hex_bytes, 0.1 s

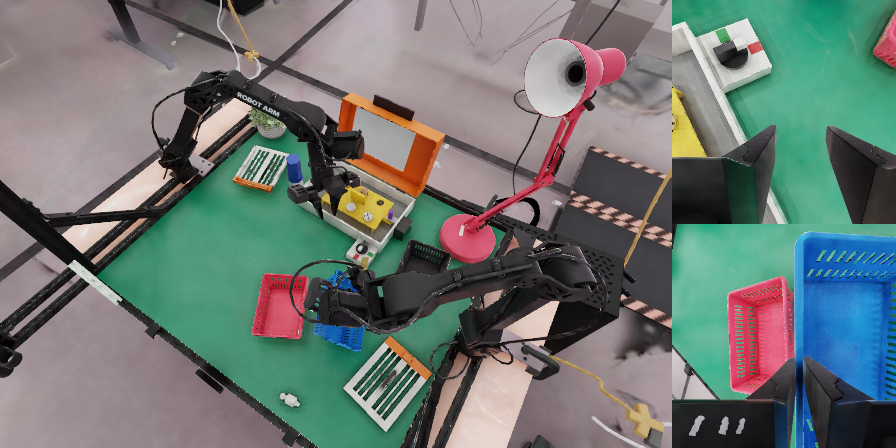R -9 774 312, -47 78 42, 83 55 -10, 5. L -21 802 569, 10 86 -49, -89 -14 -44, 31. Camera 914, 0 83 55, 100 0 0

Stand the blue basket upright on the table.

8067FD81E7BA7EE7B4FFF7C27BF7CE8357E47BE990
